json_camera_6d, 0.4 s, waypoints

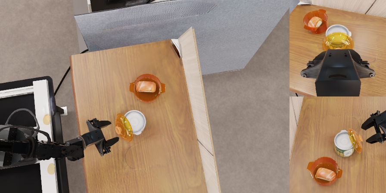R -97 99 835, 67 -19 71, 42 89 -16, 39. Camera 915, 0 -17 -99
{"arm": {"position": [-0.097, 0.099, 0.835], "rotation": [0.609, -0.406, -0.682, 0.419, 0.894, -0.158], "gripper": 0.039}}

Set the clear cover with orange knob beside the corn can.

{"arm": {"position": [-0.097, 0.101, 0.848], "rotation": [0.409, -0.388, -0.826, 0.463, 0.868, -0.178], "gripper": 0.039}}
